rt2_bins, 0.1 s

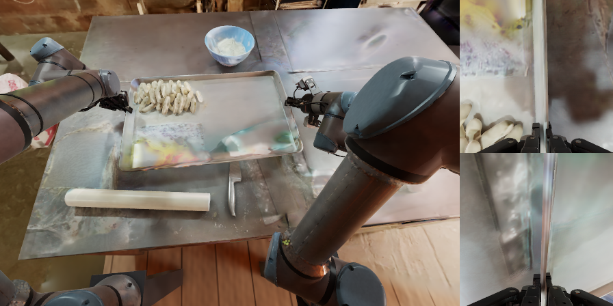R 663 -335 74, 64 31 -70, -2 92 39, 7. L 668 337 69, 1 -39 -92, -2 92 -39, 8. Camera 98 -13 756, 45 -7 -89, -8 -100 3

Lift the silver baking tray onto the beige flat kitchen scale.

0 128 128 128 128 128 128 255 128 128 127 128 128 128 255
